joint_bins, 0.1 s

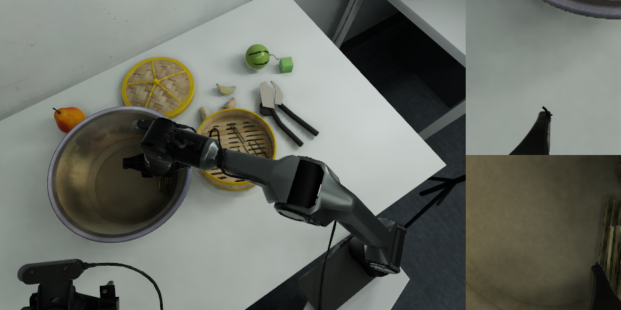R joints 35 136 -126 3 70 64, 423 33 90, 17 20 -97, -44 -86 -25, 18. L joints -12 66 -54 0 61 16, 251 243 187, 35 -7 -94, -46 -88 -10, 77. Camera 144 1 783, 29 -20 -94, -54 -84 1

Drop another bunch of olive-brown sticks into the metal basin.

126 116 135 128 127 121 152 128 128 128 128 128 128 200
